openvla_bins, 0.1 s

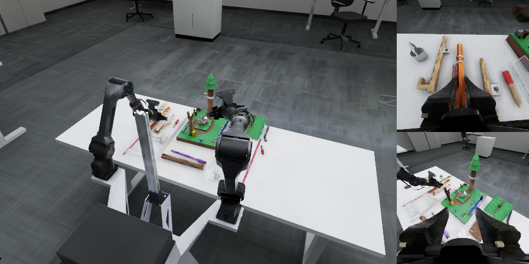R 98 -94 1157, -26 -9 96, 95 -21 24, 58. L -234 -90 1571, 29 5 96, 93 23 -29, 15. Camera 926, -1 -78 -62

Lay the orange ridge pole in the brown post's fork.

128 128 128 128 128 128 149 131 116 115 127 127 129 0
